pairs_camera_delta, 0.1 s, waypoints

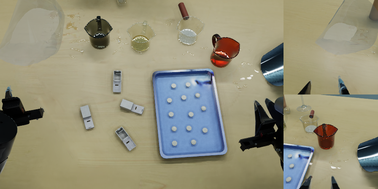R 239 21 660, -27 -71 65, 96 -17 21, 21. L -264 2 619, -17 -61 77, 98 -19 7, 33. Camera 711, 4 -40 -92

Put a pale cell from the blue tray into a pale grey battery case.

R: position x=-38 y=+6 z=+6 rotation rx=-6.0 ry=-1.2 rz=-13.3 grip=-1 | L: position x=+28 y=+7 z=+7 rotation rx=-13.7 ry=+0.3 rz=-7.0 grip=-1
